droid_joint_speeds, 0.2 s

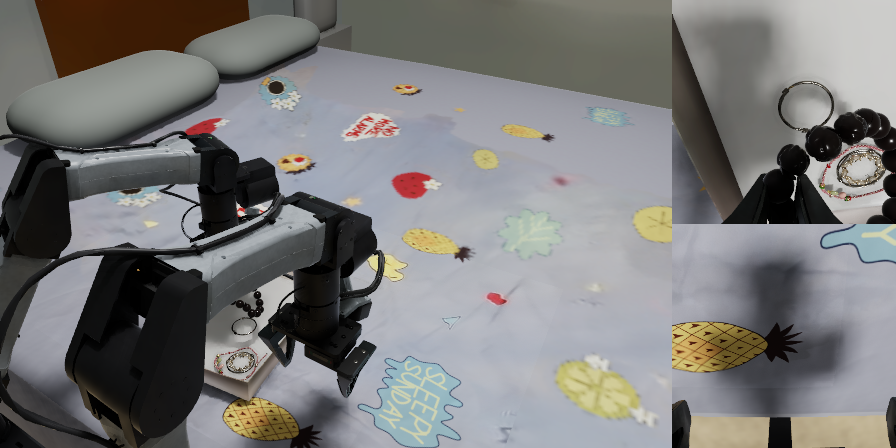R joints -2 93 80 -79 0 -2, 276 -213 397, -4 0 -100, -1 -100 0, 98. L joints -22 124 113 -81 3 -18, 381 42 363, -5 -3 -100, -6 -100 4, 15. Camera -119 -486 976, 70 43 -57, 52 -85 0

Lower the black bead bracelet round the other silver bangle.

[-0.09, -0.01, 0.00, 0.00, -0.01, -0.06, 0.00, -0.03, 0.00, -0.10, 0.11, 0.00, -0.03, 0.93]
